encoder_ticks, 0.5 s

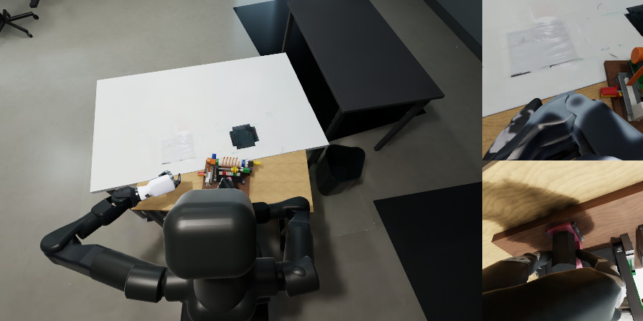R joints -49 -20 78 -24 -95 24 67, 396 -9 50, 44 -24 -87, 50 87 1, 25, tips -22 106 164, -24 152 181, -27 98 112, -46 102 113, -63 103 107. L joints -41 75 -60 -14 96 3 32, 430 237 156, 71 -11 -70, -12 -99 3, 47, tips 47 102 159, 50 172 163, 42 111 103, 62 113 95, 77 117 89. Camera -27 -37 1125, 47 -3 -88, -4 -100 2
1486,1826,2931,1775,972,2322,2814,25,-22,106,164,-24,152,181,-27,98,112,-46,102,113,-63,103,107,1577,2906,1364,1884,3145,2086,2413,47,47,102,159,50,172,163,42,111,103,62,113,95,77,117,89

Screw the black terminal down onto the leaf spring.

1456,1656,2899,1818,1182,2045,2356,47,-23,102,165,-25,162,182,-27,98,112,-46,102,113,-63,103,107,1577,2906,1364,1884,3145,2086,2413,52,47,103,159,50,171,163,42,111,102,62,113,95,77,117,89
